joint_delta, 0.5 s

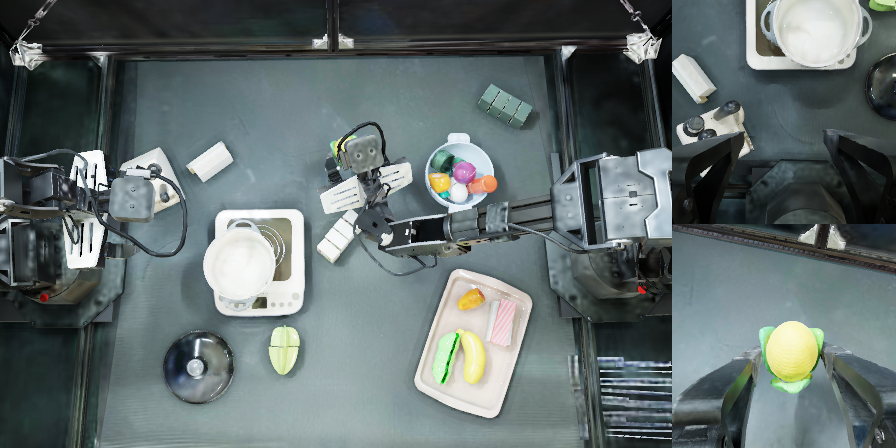R joints -2 20 23 -81 56 127, 184 -20 92, 82 31 -48, 35 -94 0, 43. L joints 10 -48 43 -2 74 10, 34 286 209, 1 -35 -94, -100 -1 -1, 61. Camera -155 -1 994, 23 0 -97, -1 -100 0

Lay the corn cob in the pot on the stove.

R524537314750570429457
